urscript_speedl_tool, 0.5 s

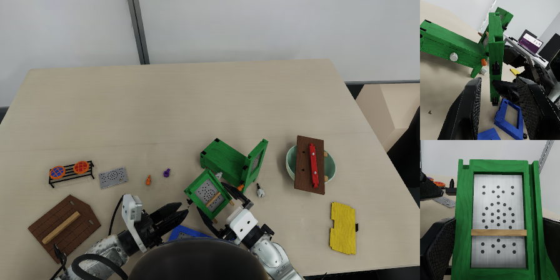R 19 568 289, -70 -12 70, 70 -26 66, 72. L -50 553 255, 81 -4 59, 48 -52 -71, 31. Camera 671, 2 78 63, 100 -2 0

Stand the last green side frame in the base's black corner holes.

speedl(in_tool([0.001, 0.000, 0.000, 0.00, 0.00, 0.00]), a=5) # right
rq_move(158) # right
speedl(in_tool([-0.002, -0.003, 0.035, -0.01, 0.00, 0.00]), a=5) # left
rq_move(162) # left
